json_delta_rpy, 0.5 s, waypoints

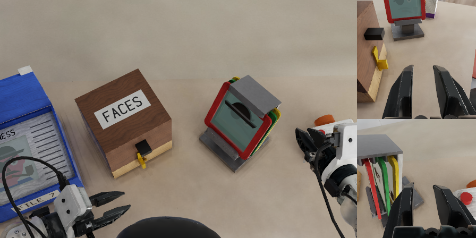R 354 -214 137, 84 39 -38, 30 -92 -26, 22. L 211 107 108, 52 -81 -27, -84 -54 0, 21. Camera -3 -3 859, 45 3 -89, 7 -100 1

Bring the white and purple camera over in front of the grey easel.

{"right": {"position": {"x": 6.1, "y": -30.1, "z": -16.5}, "rotation": {"roll": -10.6, "pitch": -1.6, "yaw": -37.8}, "grip": 0.84}, "left": {"rotation": {"roll": 0.0, "pitch": -0.1, "yaw": -0.1}, "grip": 0.28}}
